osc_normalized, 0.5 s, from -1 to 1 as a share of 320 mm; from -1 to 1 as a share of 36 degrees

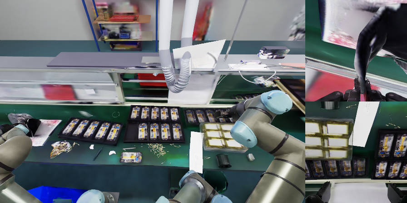R 376 -358 419, 47 3 -88, -2 100 3, 87. L 477 1025 155, 82 -3 -58, -12 97 -21, 9. Camera -62 -2 990, 69 4 -72, 4 -100 -1

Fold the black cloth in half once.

[0.000, 0.000, 0.000, 0.000, 0.000, 0.000, -1.00, -0.059, 0.248, -0.051, -0.369, -0.063, 0.143, 1.00]
